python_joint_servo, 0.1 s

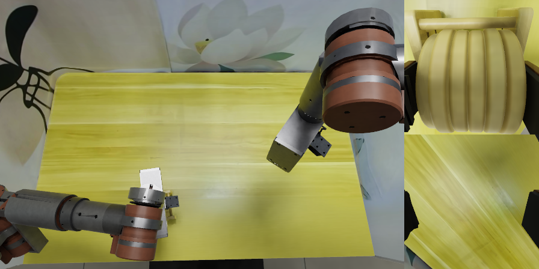R joints 26 90 -27 -78 -52 -78 25, 403 -141 298, -11 -12 -99, -79 62 1, 72. L joints 37 85 -16 -101 -56 109 -17, 302 148 86, -2 9 -100, -99 -15 0, 57. Camera 273 50 771, 31 -3 -95, -1 -100 3
right.servo_j([0.461, 1.570, -0.471, -1.366, -0.906, -1.369, 0.439])
right.gripper.move(0.072)
left.servo_j([0.651, 1.475, -0.273, -1.770, -0.975, 1.901, -0.294])
left.gripper.move(0.057)

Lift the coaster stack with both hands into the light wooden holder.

right.servo_j([0.459, 1.571, -0.474, -1.367, -0.913, -1.360, 0.443])
left.servo_j([0.653, 1.478, -0.271, -1.765, -0.974, 1.901, -0.293])
left.gripper.move(0.053)
